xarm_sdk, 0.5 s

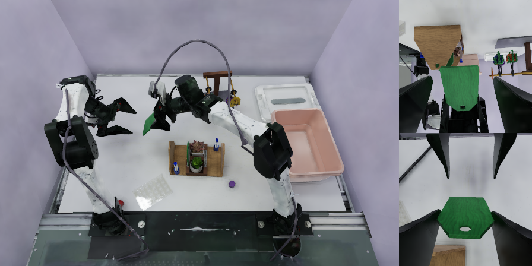R 342 170 208, 4 93 -37, 100 -4 -1, 72. L 352 275 157, -1 -55 -83, 100 -6 2, 91. Camera -174 6 948, 52 0 -86, 0 -100 0
right.set_servo_cartesian([341.6, 170.3, 208.2, -178.4, -68.2, 86.1])
right.set_gripper_position(662)
left.set_servo_cartesian([352.5, 274.7, 157.4, 178.5, 33.6, 85.9])
left.set_gripper_position(839)

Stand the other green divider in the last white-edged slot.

right.set_servo_cartesian([294.8, 64.9, 262.0, -180.1, -49.6, 88.4])
right.set_gripper_position(283)
left.set_servo_cartesian([229.1, 355.3, 106.3, 176.1, 0.2, 67.3])
left.set_gripper_position(847)
